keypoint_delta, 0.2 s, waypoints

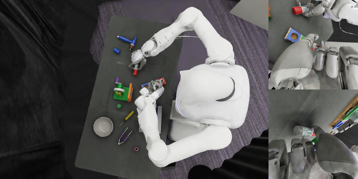R 13 1388 452, -6 94 -34, 99 0 -17, 26, tips -50 -72 198, -49 -107 196, -28 -72 101, -7 -73 95, 13 -82 86. L 137 1266 324, -11 33 94, 98 -11 15, 18, tips -45 76 193, -44 102 192, -26 75 101, -7 77 96, 12 80 85. Camera 1402, 0 98 21, 100 0 0

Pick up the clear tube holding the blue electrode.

R500484500512500498488500502t500500500 L500500500505500501496501500t500501500m500500500
